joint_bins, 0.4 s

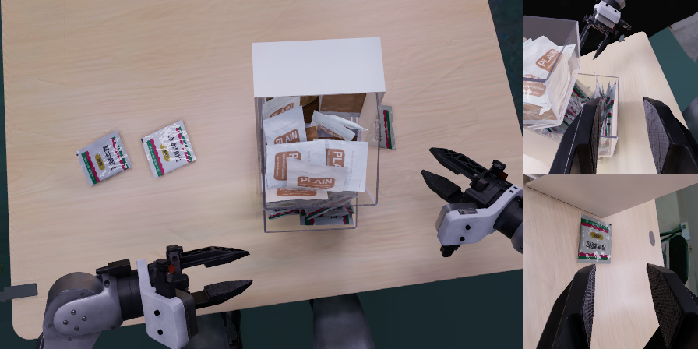R joints 10 -45 -23 13 -14 -52 41, 242 -250 96, 72 53 -44, 58 -13 80, 35. L joints 5 40 0 -50 -14 9 -67, 139 16 182, 8 -96 -27, -91 4 -41, 29. Camera 140 -11 715, 19 -2 -98, -14 -99 -1

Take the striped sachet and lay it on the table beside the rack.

128 128 128 128 128 128 129 107 128 128 128 128 128 128 128 94
